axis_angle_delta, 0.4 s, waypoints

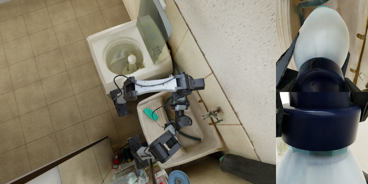R 396 61 323, 42 91 -2, 88 -41 24, 75. L 381 65 394, 21 -12 -97, 98 -2 21, 45. Camera 80 9 1233, 8 19 -98, 93 -37 0

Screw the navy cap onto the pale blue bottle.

right position: 0.0 0.0 0.4; rotation: 0.41 -0.90 -0.17 1.2; gripper: 4.0
left position: 0.1 0.0 -0.4; rotation: 0.51 -0.84 0.17 0.6; gripper: 3.5
